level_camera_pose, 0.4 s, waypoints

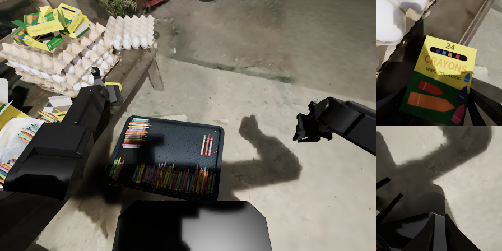R 402 544 264, -6 100 -4, 93 4 -37, 14. L -345 579 485, -14 78 60, 97 -1 24, 79. Base. Camera 596, 1 86 50, 100 -1 0
R601636316494600496593504463014 L414645371486578560597499524079 B500500500

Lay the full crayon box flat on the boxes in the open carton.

R600636316494600496593504463013 L415642371486580558597499524071
